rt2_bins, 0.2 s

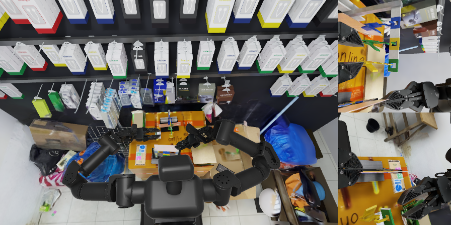R 282 -35 165, -13 75 -65, 96 -5 -26, 2. L 379 87 148, 17 -95 -26, -98 -18 0, 30. Camera -81 25 1275, 48 -1 -88, -1 -100 0

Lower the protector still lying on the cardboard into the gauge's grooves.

0 127 128 125 128 128 128 255 128 128 128 128 128 128 182
